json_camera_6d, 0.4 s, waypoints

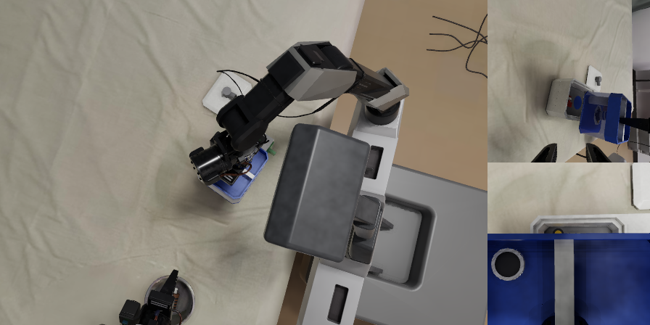R -15 10 856, -5 25 97, 58 -78 24, 10. L -147 244 753, 21 -62 76, 20 -73 -65, 20. Camera 1062, 0 -18 -98
{"right": {"position": [-0.015, 0.010, 0.856], "rotation": [-0.816, -0.569, 0.101, 0.575, -0.783, 0.235], "gripper": 0.010}, "left": {"position": [-0.147, 0.244, 0.753], "rotation": [-0.956, -0.291, 0.028, 0.203, -0.730, -0.652], "gripper": 0.020}}

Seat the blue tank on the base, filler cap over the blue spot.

{"right": {"position": [-0.006, 0.011, 0.861], "rotation": [-0.811, -0.576, 0.097, 0.584, -0.798, 0.147], "gripper": 0.000}, "left": {"position": [-0.148, 0.248, 0.756], "rotation": [-0.959, -0.279, 0.045, 0.185, -0.741, -0.645], "gripper": 0.021}}
